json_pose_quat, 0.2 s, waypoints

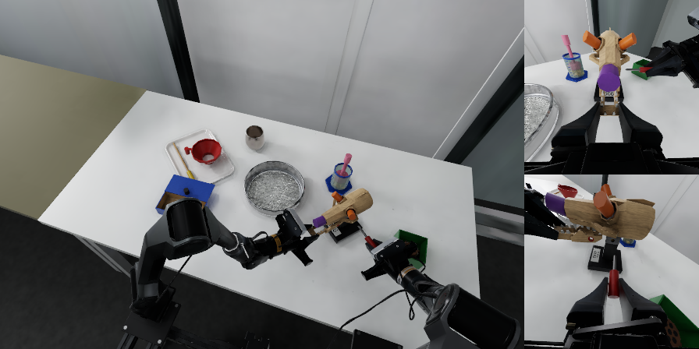R 321 -234 86, 67 55 -50, 71 -68 21, 15. L 304 -57 81, 68 -63 -38, -68 -73 1, 29. Camera -109 -50 928, 55 19 -82, 33 -95 -1
{"right": {"position": [0.321, -0.234, 0.086], "rotation": [0.109, -0.775, -0.388, -0.488], "gripper": 0.015}, "left": {"position": [0.304, -0.057, 0.081], "rotation": [0.206, 0.774, -0.302, 0.517], "gripper": 0.029}}

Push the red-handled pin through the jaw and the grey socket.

{"right": {"position": [0.320, -0.228, 0.093], "rotation": [0.119, -0.768, -0.385, -0.497], "gripper": 0.000}, "left": {"position": [0.303, -0.056, 0.076], "rotation": [0.199, 0.782, -0.306, 0.505], "gripper": 0.017}}
